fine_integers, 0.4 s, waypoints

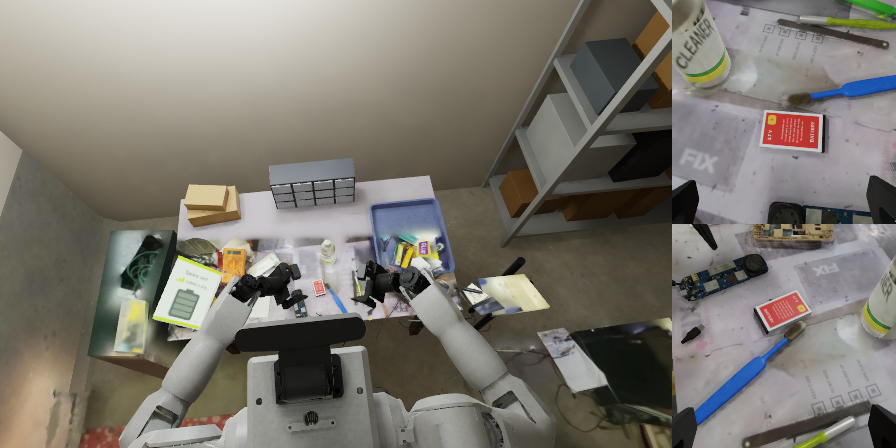R 437 -129 104, 24 74 -63, 95 -30 0, 89. L 467 56 81, 21 -69 -69, -96 -27 -2, 89. Camera 16 -48 1325, 47 -3 -88, -10 -99 -2
43675,-12908,10355,-19745,-14537,-9481,8897,46671,5641,8122,20092,-15331,8847,8922

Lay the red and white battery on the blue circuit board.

43895,-12205,10408,-19147,-15284,-9003,8896,46748,4433,7235,19441,-16057,8150,8920
